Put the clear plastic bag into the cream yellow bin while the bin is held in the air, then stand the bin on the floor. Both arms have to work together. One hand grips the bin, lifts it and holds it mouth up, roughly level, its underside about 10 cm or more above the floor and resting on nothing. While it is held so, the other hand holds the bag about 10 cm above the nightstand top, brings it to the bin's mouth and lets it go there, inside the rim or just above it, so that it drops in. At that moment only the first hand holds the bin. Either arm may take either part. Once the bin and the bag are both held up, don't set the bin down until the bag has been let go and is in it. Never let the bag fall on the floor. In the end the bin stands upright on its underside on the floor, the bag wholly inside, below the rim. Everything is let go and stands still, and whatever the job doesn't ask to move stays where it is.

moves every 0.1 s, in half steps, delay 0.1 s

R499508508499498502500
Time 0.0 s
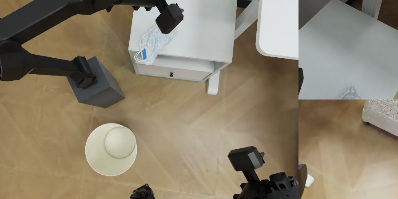C584 R575620218569565534545499411086 L516622331567566535547498412087

R496532530497492508500
R486568563495482515500
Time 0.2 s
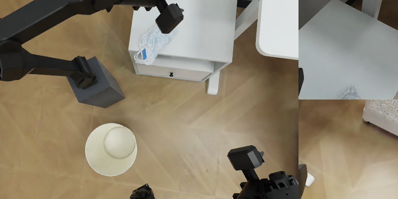C584 R574622220567566534546499411086 L516622331567566535547498412086

R472604592493472521500
R448634611490466528500
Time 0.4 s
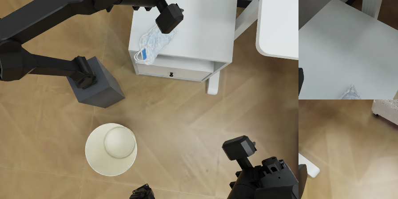C584 R573630227561570537553499415086 L516622331567566535547498412086

R420660620484460533500
R386680615479456535500
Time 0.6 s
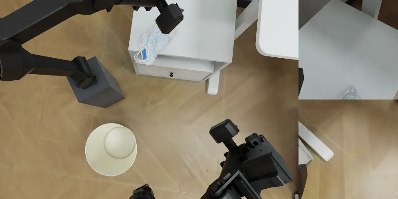C584 R567644238548578541563502422086 L516622331567566535547498412086

R354694597475452536500
R324698567471450534500
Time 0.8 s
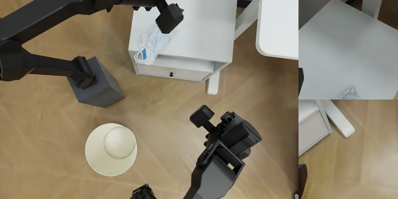C584 R554663249532586540574504433086 L516622331567566535547498412086

R306692527465450532500
R300680485462450529500
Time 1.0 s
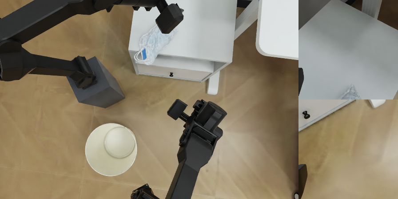C584 R541678254519591537582506443086 L516622331567566535547498412086

R308664443460452524500
R327642407459454520500
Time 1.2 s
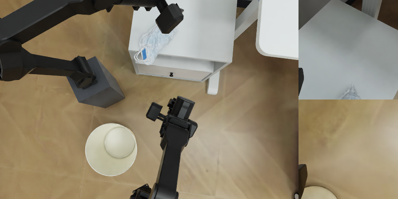C584 R516700251500597523592509461086 L516622331567566535547498412086

R355618381459458513500
R386592373463462510500
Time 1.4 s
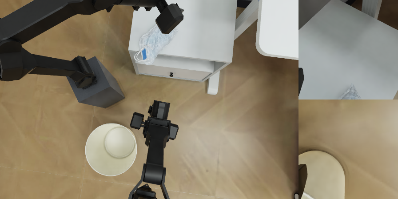C584 R503711244493599512595510471086 L516622331567566535547498412086

R417568375468468506500
R445546392473474503500
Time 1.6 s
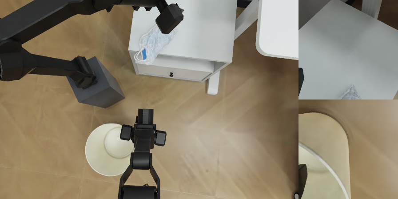C584 R489722228489599494598510486086 L516622331567566535547498412086

R465528418480480502500
R483516452489488500500
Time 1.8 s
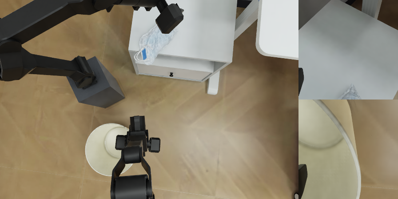C584 R484726218489598485599510493086 L516622331567566535547498412086

R494506481496496501500
hold
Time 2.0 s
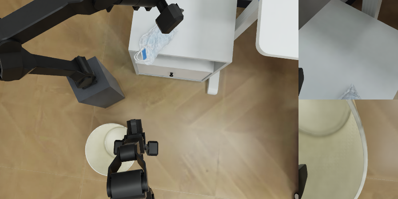C584 R483727214490598482599510496086 L516622331567566535547498412086

hold
hold
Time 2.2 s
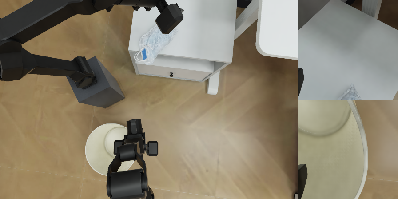C584 R483727214490598482599510496086 L516622331567566535547498412086

hold
L501506498497498501500
L502526494488494504500
L501552490477488511500
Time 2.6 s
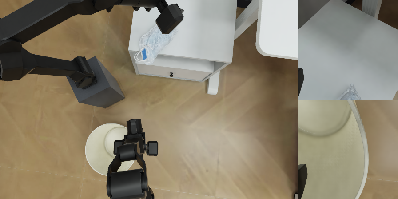C584 R483727214490598482599510496086 L516622331566566535548498412086

L499574485467484516500
L495592477459478520500
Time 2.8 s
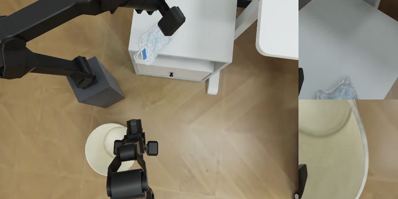C584 R483727214489598482599510496086 L516629330561573531553492415086

L489604471455472525500
L481608464455466531500
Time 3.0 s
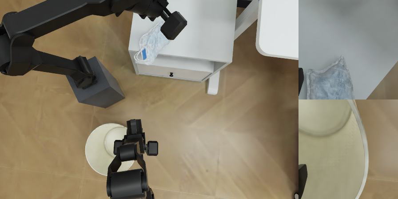C584 R483727214489598482599510496086 L515638328553581525561485422086

L472608460456462533500
L465602460460458535500
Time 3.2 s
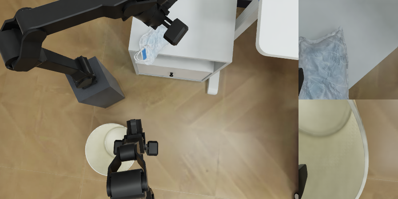C584 R483727214489598482599510496086 L513649324541590518572481433086

L459594460466458537500
L457582459472460537500
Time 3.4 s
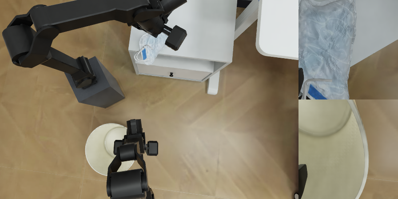C584 R483727214489598482599510496086 L509659320527596511583483447086

L456568463477464534500
L461554472483470530500
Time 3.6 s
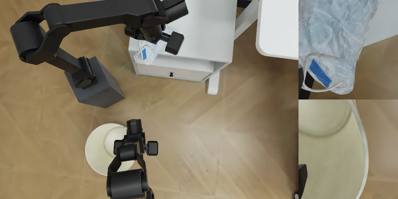C584 R483727214489598482599510496086 L506665316517598506590488457086

L469538479488478523500
L481522487493486514500
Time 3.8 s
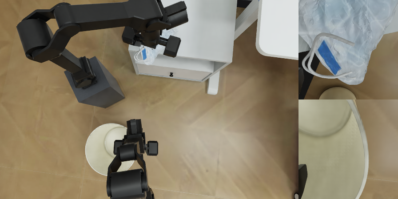C584 R483727214489598482599510496086 L502670314505600502595496468086

L494508494498494506500
hold
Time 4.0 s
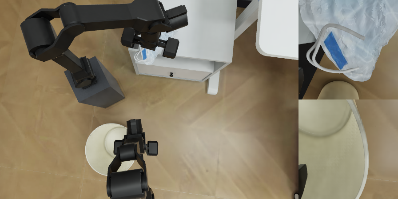C584 R483727214489598482599510496086 L500673312499600499596501474086

hold
hold
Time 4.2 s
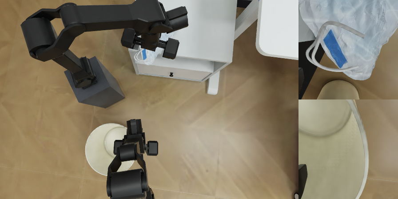C584 R483727214489598482599510496086 L500673312499600499596501474086

hold
R505510498 L494508504500504500500
R511520498 L490518509500506500500
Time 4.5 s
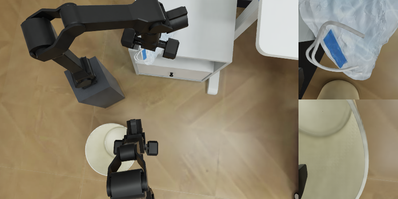C584 R483728214489598481599510496086 L499673312499600499596501474086

R511520498 L490518509500506500500
R505520498500500500460 L498518506
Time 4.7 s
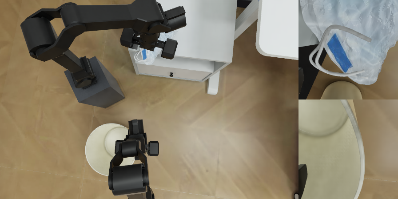C584 R484730214489598481599510496086 L498675313499600499596501471086

R499526496500500500460 L499520502
R498530495500500500473 L500526500
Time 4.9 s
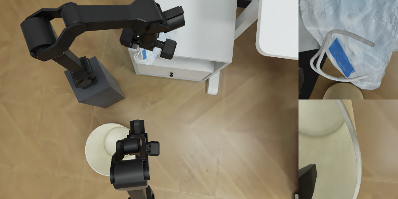C584 R485732213489598481599510496061 L498677313499600499595501470086

R496524499500500500495 L500522500
R496524499502500501510 L500522500
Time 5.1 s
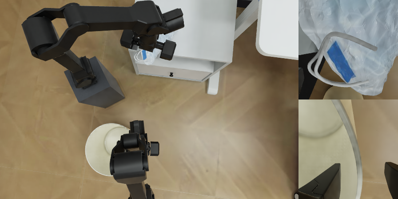C584 R484735213489598481599510496041 L498679313499600499595501470086

R497526497 L500520500
R497526497 L501522498
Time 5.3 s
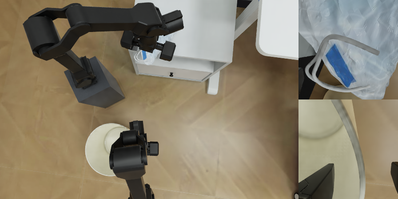C584 R484737213489598482599510496043 L498682313499600499595501470086

R499518497 L502514501
R499514497 L500512500
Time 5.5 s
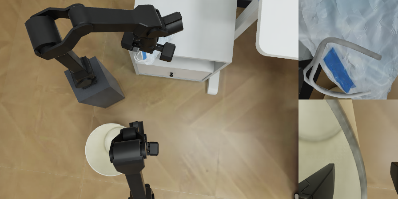C584 R484739212489598482599511496043 L498683313499600499595501470086

R499514497 L500514500
R498514499 L500512500
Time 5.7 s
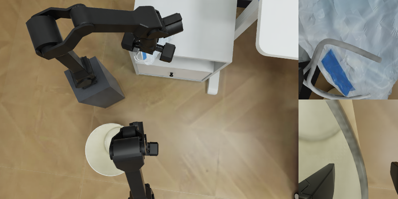C584 R484741211489598481599510496043 L498685313499600499595501470086

R499512497 L500510500
R500506500501500498460 L501504503500500500460
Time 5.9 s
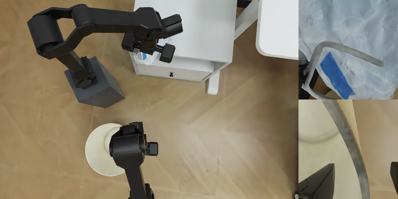C584 R483742212489598482599510496043 L498686313499600499595501470086

R500502500500500500460 L501502503500500500460
R500500500498500499471 L500500500500500500460
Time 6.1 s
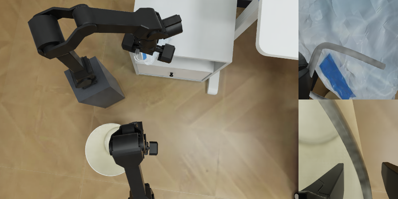C584 R483743212489598482599510496018 L498686313499600499595501470067

R500500500500500500493 L500498500500500500460
L502498501501500498460
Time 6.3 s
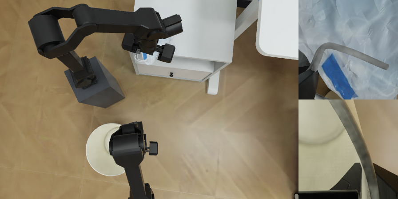C584 R483743212489598482599510496004 L498686313499600499595501470063

L502498501501500498460
hold
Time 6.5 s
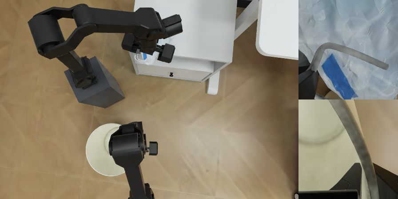C584 R483743212489598482599510496004 L498686313499600499595501470063

R502490501501500504496 L500490500
R501478498499500508496 L500480500
